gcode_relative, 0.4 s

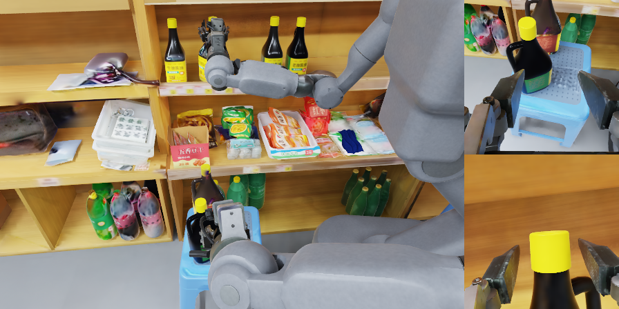R 595 -496 568, 21 -94 27, -98 -22 0, 59. L 474 249 306, 23 -77 -59, -96 -29 0, 51. Camera 397 704 870, 8 -79 -61, -99 -10 -1

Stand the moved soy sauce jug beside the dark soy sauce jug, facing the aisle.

T1 G91 G1 X-0.1 Y0.0 Z-0.2 A-0.1 B-0.1 C0.1 S55.8
T2 G91 G1 X0.0 Y0.0 Z0.0 A0.0 B0.0 C0.0 S52.3
